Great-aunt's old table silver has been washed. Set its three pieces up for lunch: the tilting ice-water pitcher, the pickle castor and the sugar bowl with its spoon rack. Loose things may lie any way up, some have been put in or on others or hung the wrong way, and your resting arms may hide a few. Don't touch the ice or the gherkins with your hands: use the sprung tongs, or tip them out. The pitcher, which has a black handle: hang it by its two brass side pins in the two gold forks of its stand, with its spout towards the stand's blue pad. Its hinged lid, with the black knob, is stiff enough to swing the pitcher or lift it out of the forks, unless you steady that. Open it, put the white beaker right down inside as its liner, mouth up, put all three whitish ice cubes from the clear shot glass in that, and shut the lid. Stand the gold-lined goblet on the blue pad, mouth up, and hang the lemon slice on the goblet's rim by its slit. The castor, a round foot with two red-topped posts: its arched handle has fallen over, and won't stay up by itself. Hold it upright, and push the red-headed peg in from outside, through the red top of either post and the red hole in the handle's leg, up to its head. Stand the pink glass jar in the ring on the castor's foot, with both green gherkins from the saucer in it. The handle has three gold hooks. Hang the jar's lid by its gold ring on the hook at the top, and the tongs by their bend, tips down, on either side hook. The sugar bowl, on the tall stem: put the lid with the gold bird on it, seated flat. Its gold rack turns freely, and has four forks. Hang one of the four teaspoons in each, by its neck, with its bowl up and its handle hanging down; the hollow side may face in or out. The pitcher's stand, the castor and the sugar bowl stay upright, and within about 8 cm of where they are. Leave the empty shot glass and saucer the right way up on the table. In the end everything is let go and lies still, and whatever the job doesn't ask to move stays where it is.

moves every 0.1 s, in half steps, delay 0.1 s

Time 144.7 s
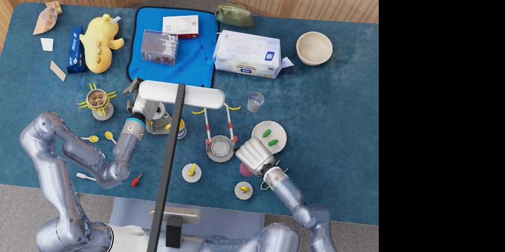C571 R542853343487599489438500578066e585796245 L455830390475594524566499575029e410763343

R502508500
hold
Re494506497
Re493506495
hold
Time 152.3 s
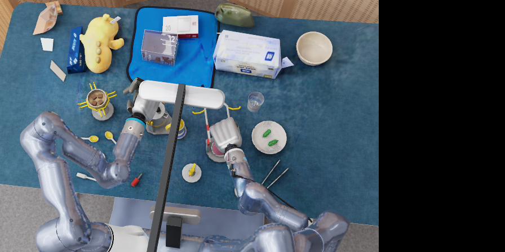C571 R522858361484599493465501594051e582803282 L455830390475594524566499575029e410763343

R500510500
R500506500502500500514
R500502500502500500509
R502502498500500500509e505494507
Re505494509
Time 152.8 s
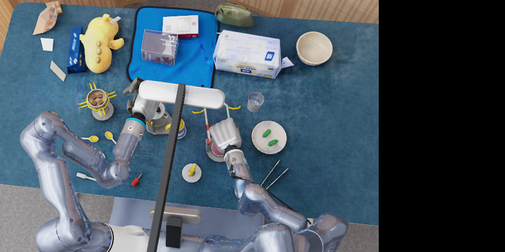C571 R522859361484599494465500594051e581804281 L455830390475594524566499575029e410763343

hold
hold
R500502498498500500519
R502502498498500500519
R502498502500500500512
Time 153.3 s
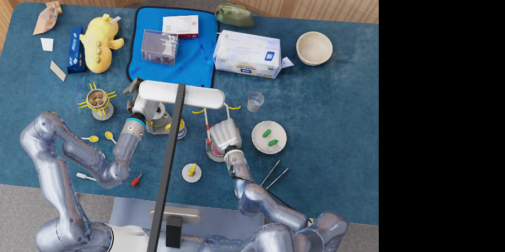C571 R522860361484599493465501594061e582803282 L455830390475594524566499575029e410763343

R500498502502500500505
hold
hold
hold
hold
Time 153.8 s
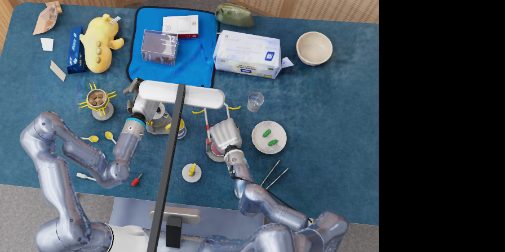C571 R522859361484599494465500594065e582803282 L455830390475594524566499575029e410763343

R500486500
R500474500
R501462504
R502460502
R521450503493496495493
R539442507485492490493
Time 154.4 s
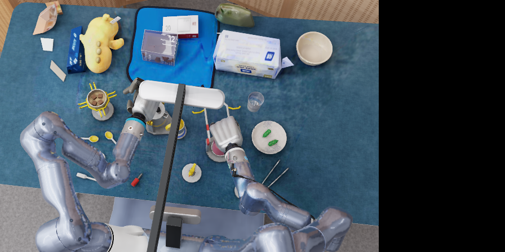C571 R522853361485598492464502593065e585799285 L455830390475594524566499575029e410763343

R560448513482490486487
R568462510480486484490e550382542
R551476508484490488500
R551488506491488491496
R562500494491480491500
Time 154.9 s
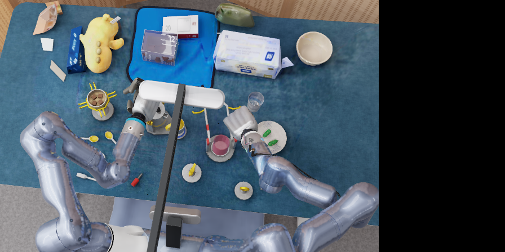C571 R535844362496597476456520588052e595776295 L455830390475594524566499575029e410763343

R570502493491482491500
R562514484498480498500
R561524476504476503500e527472428
R553526475504482501500e519484441
R543526474509484505500
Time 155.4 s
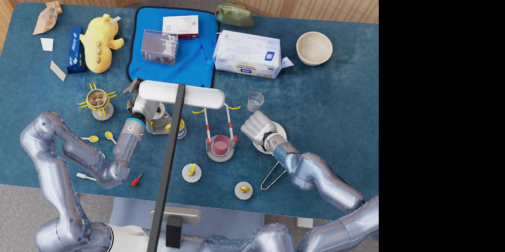C571 R551847358505596474441524577049e602762284 L455830390475594524566499575029e410763343

R544532468515476506500
R549538459518480502500
R539532461522484497500
R521526461527488493500
R517522462531492488500
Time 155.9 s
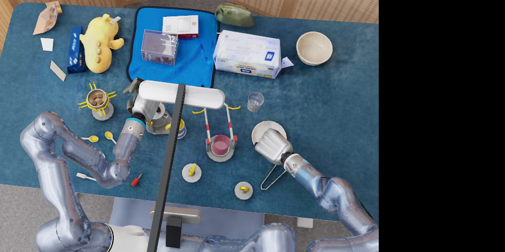C571 R561855349508599490429513569049e603767266 L455830390475594524566499575029e410763343

R505516463530498486500
R500510468532502484500
R493506473532504482500
R491508473530506482500
R491510477526506485500
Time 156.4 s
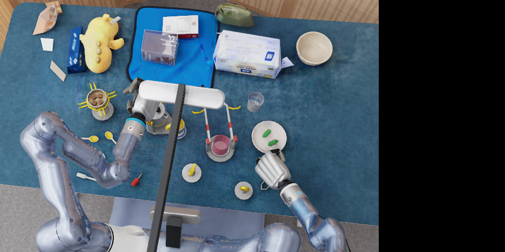C571 R563859340525595518429505570049e591783240 L455830390475594524566499575029e410763343

R496512480521504489500
R499508490513502494500
R499510494507502495500
R499510494507502493500
R499512492507500495500
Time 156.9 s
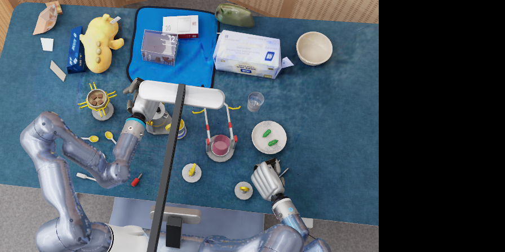C571 R562861337533589530431501572049e578792230 L455830390475594524566499575029e410763343

R499512494506500497500
R499514496505500495500
R500510498
R500506498
hold
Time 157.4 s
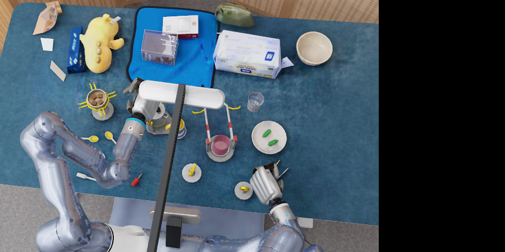C571 R562864335536587534431500572049e573795229 L455830390475594524566499575029e410763343

hold
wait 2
R500508498
R499516496
R500520498
R498518500
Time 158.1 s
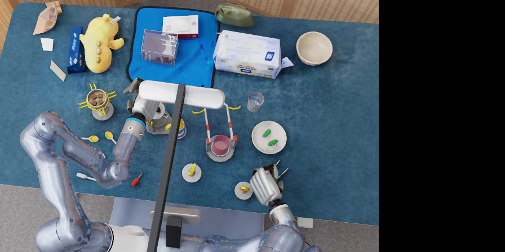C571 R562866335536587534431500573048e572796229 L455830390475594524566499575029e410763343

R498516502
R498516502
R498512502
R498510502
R498510502
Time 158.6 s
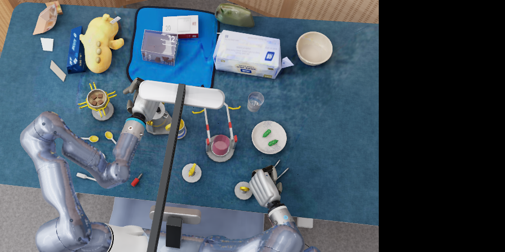C571 R562870334536587534431500573048e571798231 L455830390475594524566499575029e410763343

R500510502
R501506504502500500476
R503502506502500500476
R501500504500500500493
hold
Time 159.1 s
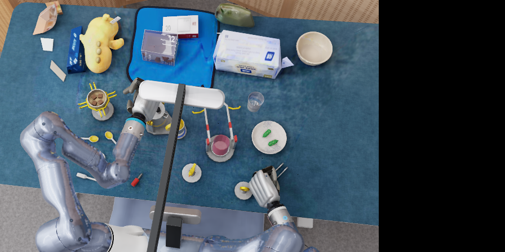C571 R562872335536587534431500573021e570800231 L455830390475594524566499575029e410763343

hold
hold
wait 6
R500482502500500500508
R500462502500500502508
R498456514492504513505
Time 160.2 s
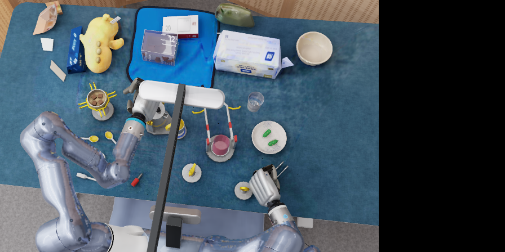C571 R562870335536587534431500573023e572798232 L455830390475594524566499575029e410763343

R495460527481510525500
R495464537479510529500
R495470537479510529500
R501474538479510527500
R499472538479510527500
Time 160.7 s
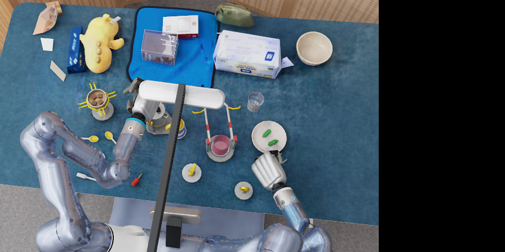C571 R560861343515597516438497579024e584791237 L455830390475594524566499575029e410763343

R499474538479510527500
R499474538479510527500
R499474538479510527500
R501474538481510527500
R502478534483508524500
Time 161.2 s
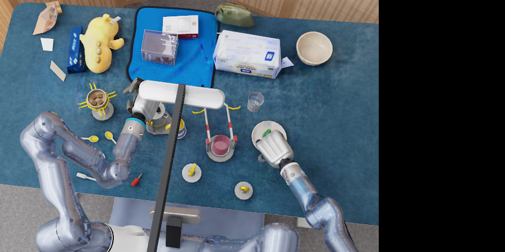C571 R558855352489599497447497585024e597783253 L455830390475594524566499575029e410763343

R502482530483508522500
R499484526484506520500
R501484524486506518500
R503490520490506513500
R502494516491504511500
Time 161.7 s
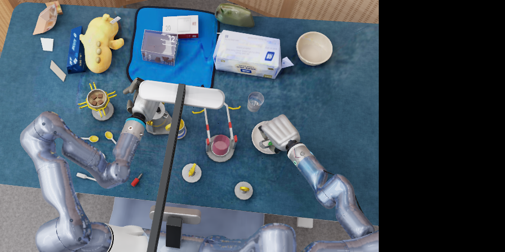C571 R558850359469594484453499589024e603772268 L455830390475594524566499575029e410763343

R500498512491504511500
R501498508497502504500
R502506504
R500512502498500502500
R500512500
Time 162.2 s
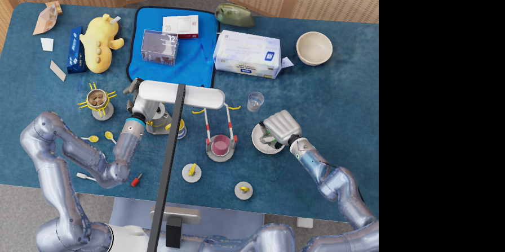C571 R558850362463591481455500590024e603769273 L455830390475594524566499575029e410763343

R500506500
hold
hold
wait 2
R498510500
R500520500
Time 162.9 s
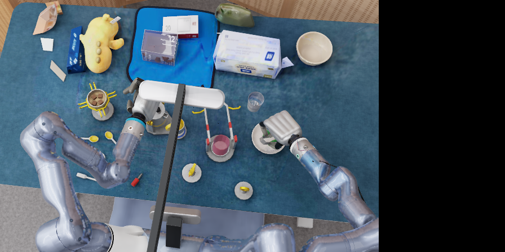C571 R558851362462590481456500590024e603770274 L455830390475594524566499575029e410763343

R502524500498498498500
R502520500
R500510502
R500512500500498500500
R500512500
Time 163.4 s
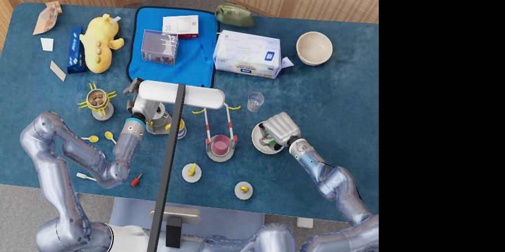C571 R558856362462590479455501589024e602772276 L455830390475594524566499575029e410763343

R500512500
R500510500500498498500
R500512500
R502510500500498498486
R502504500500498500486
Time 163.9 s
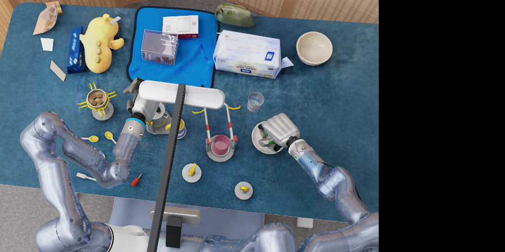C571 R558858362463590479454502589024e602773277 L455830390475594524566499575029e410763343

R500500500500498500494
hold
hold
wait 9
R500486500
R500474500
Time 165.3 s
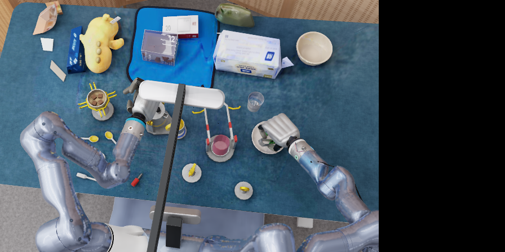C571 R558858362463590478453502588020e602772277 L455830390475594524566499575029e410763343

R492456503
R484446504501500504500
R462432503497498508500
R446426503493496509500
R436426504493494511500
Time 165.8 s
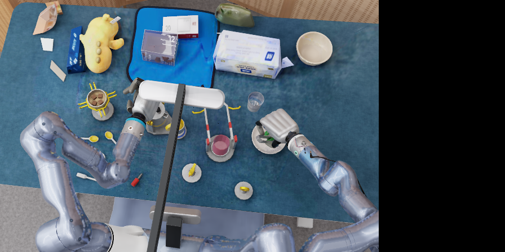C571 R553846362460588476452503588020e603764278 L455830390475594524566499575029e410763343

R440434504493494509500
R444446501491496509500
R444454501491496509500
R449466498489496507500
R451472496487496508500
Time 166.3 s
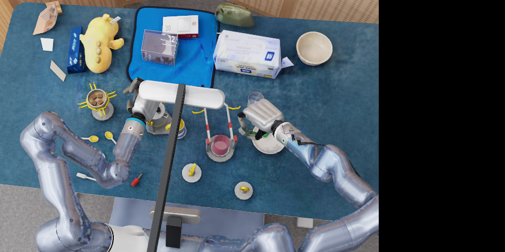C571 R538832362453582467449505586020e602752286 L455830390475594524566499575029e410763343

R455482496489496507500
R455488496489496509500
R457496495491494511500
R463502497495492511500
R469512496498492512500
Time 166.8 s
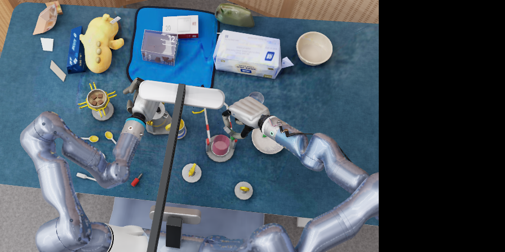C571 R526828361449575458444509583020e598746295 L455830390475594524566499575029e410763343

R473516495500492514500
R477518495500492512500
R481516496501494510500
R488510498501496506500
R492510499501498504500e495510509
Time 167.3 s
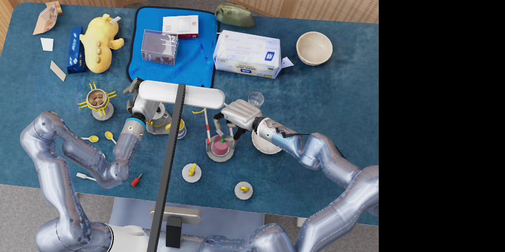C571 R521832360445570454439503579020e597751299 L455830390475594524566499575029e410763343

R492510499501496504500
R490510497499496506500
R494512499
R496514501
R498510500
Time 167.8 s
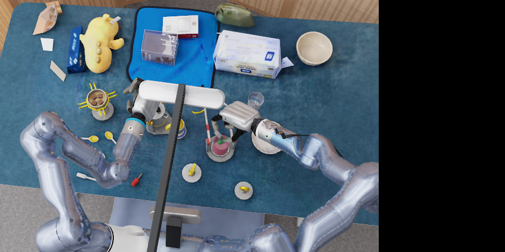C571 R519835360444568453437502578020e596753301 L455830390475594524566499575030e410763343

R500506500
hold
hold
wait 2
R500514498
R500528498500502502500
